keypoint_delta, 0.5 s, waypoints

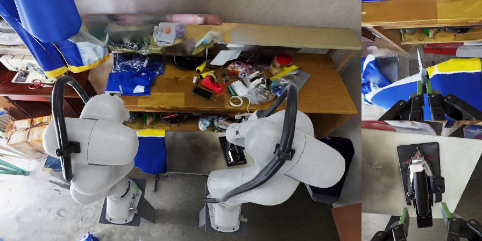R 357 1042 481, -2 100 9, 98 0 18, 59. L -366 971 616, -2 92 39, 100 0 4, 9. Camera 1113, 0 86 52, 100 0 0

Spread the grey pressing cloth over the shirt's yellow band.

R500500500504500501496500499 L467501505490502494507502495
